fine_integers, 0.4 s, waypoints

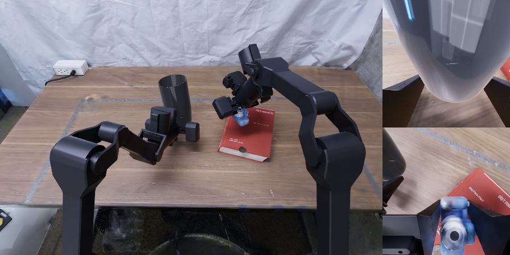R 510 -118 113, 40 22 -89, 48 -88 0, 36. L 512 69 45, 86 -30 -42, -26 -95 14, 78. Camera -67 12 638, 69 2 -73, 1 -100 -2
51011,-11787,11329,-28509,-7293,-6859,3600,51193,6922,4549,24352,-2211,15199,7839

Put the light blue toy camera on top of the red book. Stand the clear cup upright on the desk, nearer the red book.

51670,-16636,7330,-29963,-2362,-7351,1905,52610,2151,2250,23177,-4801,16891,6010
